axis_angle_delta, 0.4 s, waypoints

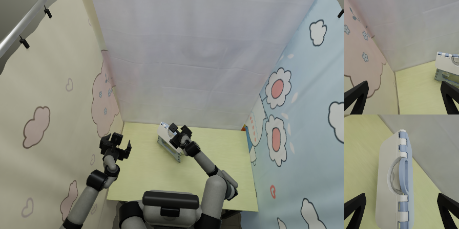R 450 -8 329, 59 39 -71, 73 -63 26, 89. L 280 262 561, 93 -4 -37, -15 -95 -26, 89. Camera -124 6 1408, 56 2 -83, 7 -100 3

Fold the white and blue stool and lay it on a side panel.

right position: 2.1 1.1 -3.8; rotation: -0.90 -0.39 -0.17 12.5; gripper: 5.3
